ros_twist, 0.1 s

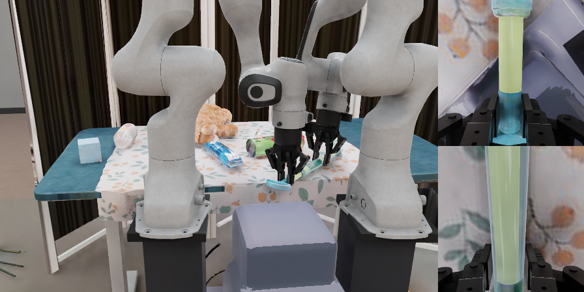R 320 -182 24, -20 16 -97, -62 -78 0, 25. L 148 -46 25, -1 0 -100, -62 -79 0, 18. Camera -906 119 458, 95 2 -30, 2 -100 -1

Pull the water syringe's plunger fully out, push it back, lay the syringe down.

right_twist: {linear: {x: -0.001, y: -0.012, z: 0.146}, angular: {x: -0.01, y: 0.03, z: -0.01}}
right_gripper: {position: 0.000}
left_twist: {linear: {x: 0.007, y: -0.008, z: 0.152}, angular: {x: -0.02, y: 0.03, z: -0.02}}
left_gripper: {position: 0.000}
